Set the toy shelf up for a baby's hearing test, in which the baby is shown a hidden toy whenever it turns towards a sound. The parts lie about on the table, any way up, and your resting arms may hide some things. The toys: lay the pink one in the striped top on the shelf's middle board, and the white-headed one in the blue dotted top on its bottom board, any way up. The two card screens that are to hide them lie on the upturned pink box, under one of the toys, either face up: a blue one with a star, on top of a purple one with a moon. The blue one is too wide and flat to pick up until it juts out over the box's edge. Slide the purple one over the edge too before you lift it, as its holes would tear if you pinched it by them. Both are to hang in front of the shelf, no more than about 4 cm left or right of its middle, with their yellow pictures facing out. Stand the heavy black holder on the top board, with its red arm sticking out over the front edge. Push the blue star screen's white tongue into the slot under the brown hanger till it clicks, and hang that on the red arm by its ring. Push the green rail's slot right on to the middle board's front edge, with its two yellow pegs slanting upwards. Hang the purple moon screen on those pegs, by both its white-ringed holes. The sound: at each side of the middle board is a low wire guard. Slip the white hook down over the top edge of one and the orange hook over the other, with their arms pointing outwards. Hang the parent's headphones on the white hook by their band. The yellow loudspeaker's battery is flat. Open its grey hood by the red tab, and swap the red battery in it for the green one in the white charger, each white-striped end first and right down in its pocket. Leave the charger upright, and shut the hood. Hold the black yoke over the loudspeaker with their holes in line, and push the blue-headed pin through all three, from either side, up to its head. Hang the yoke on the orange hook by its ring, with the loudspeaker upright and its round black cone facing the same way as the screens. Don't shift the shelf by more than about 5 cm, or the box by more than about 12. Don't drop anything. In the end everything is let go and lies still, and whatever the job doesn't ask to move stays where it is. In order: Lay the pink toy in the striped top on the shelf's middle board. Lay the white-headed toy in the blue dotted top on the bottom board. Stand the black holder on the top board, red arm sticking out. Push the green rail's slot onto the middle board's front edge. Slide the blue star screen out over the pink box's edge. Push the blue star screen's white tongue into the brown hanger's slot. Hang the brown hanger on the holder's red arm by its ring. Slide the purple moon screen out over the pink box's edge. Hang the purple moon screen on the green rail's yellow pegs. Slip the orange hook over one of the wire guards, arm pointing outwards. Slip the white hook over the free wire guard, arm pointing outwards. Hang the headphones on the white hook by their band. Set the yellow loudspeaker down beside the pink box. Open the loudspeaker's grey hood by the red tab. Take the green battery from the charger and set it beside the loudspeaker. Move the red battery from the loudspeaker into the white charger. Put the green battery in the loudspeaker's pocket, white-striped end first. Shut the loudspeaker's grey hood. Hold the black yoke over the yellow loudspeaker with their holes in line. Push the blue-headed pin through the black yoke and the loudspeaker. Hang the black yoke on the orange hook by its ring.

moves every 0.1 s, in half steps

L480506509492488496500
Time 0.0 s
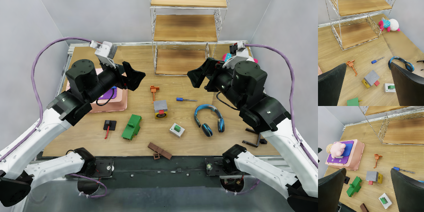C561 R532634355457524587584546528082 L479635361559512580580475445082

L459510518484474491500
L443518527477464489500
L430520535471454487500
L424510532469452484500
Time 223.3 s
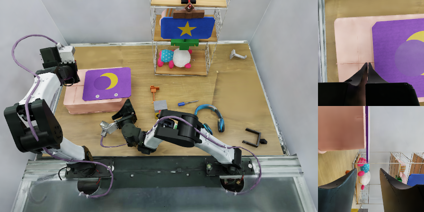C561 R460700362463502593498400502040 L401686392496569572600502503000

hold
hold
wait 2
R497498514500498502500
R495500530498498504500
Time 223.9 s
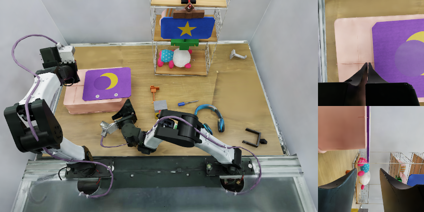C561 R460700363463503593497400502040 L401686392496569573600502503000

R492500544496498504500
R490502550496498504500
R488508535496496504500
R487512527496494504500
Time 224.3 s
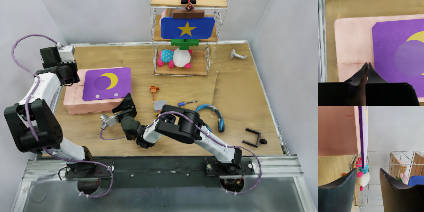C561 R460698369466502594498400502040 L401686392496569573600502503000

R485516521496492504500
R487518521496492502500
R489516519496494504500
R491516518496496504500
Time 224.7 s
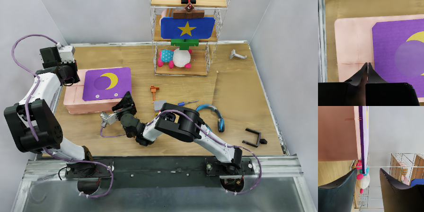C561 R460699372465503594498400502040 L401686392496569573600502503000

R489514515498494504500
R489514517498494504500
R489514521498494504500
R491514518498496504500
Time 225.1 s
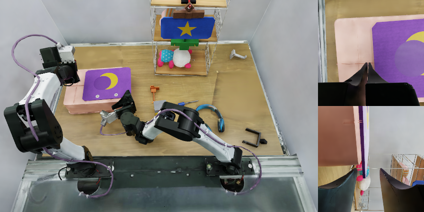C561 R459699375465503594498400502040 L401686392496569573600502503000

R491512512498496504500
R492512504496494502500
R492512502496494502500
R492512502498494502500
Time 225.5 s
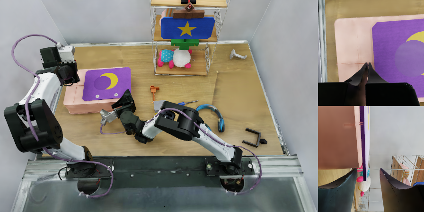C561 R458700375464504593498400503040 L401686392496569573600502503000

R494510502
R498508502
hold
hold
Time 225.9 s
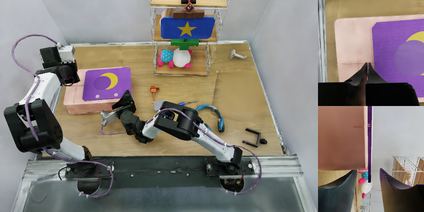C561 R458701376463505593498400504040 L401686392496569573600502503000

R500494500
R500494500
R500494500
R500494500
R500494500
R500496500
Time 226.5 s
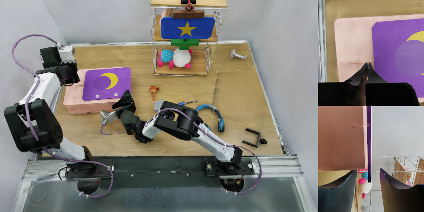C561 R458701376462504593498400504040 L401686392496569573600502503000

hold
hold
R500498500500502502460
R500498500500502500460
